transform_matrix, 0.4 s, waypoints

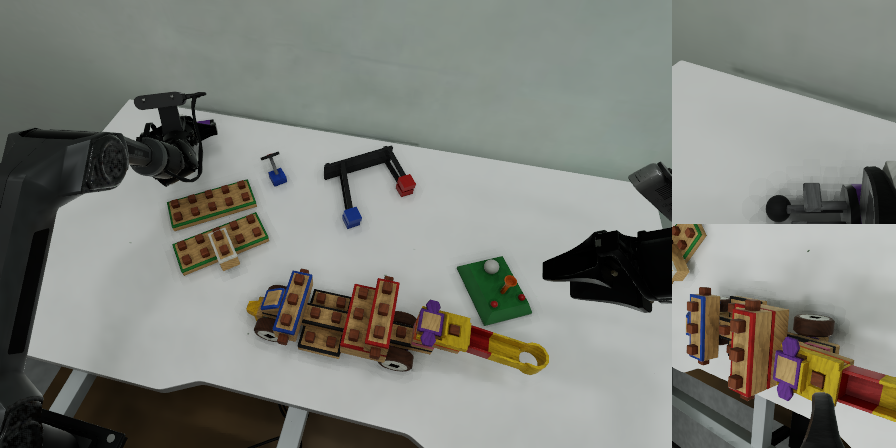R 288 -234 225, 13 63 -77, 9 -78 -62, 53. L 623 438 45, 84 40 -37, 43 -90 -2, 6. Camera 21 -22 643, 56 12 -82, 21 -98 0
right matrix: 0.987 0.090 0.132 0.288 -0.012 -0.780 0.625 -0.234 0.159 -0.619 -0.769 0.225; gripper: 0.053
left matrix: 0.345 0.426 0.837 0.623 0.144 -0.905 0.401 0.438 0.928 -0.018 -0.373 0.045; gripper: 0.006

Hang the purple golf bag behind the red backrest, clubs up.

right matrix: 0.974 0.156 0.166 0.289 0.032 -0.816 0.577 -0.232 0.226 -0.557 -0.799 0.232; gripper: 0.039
left matrix: 0.344 0.426 0.837 0.621 0.155 -0.905 0.397 0.435 0.926 -0.007 -0.377 0.077; gripper: 0.000
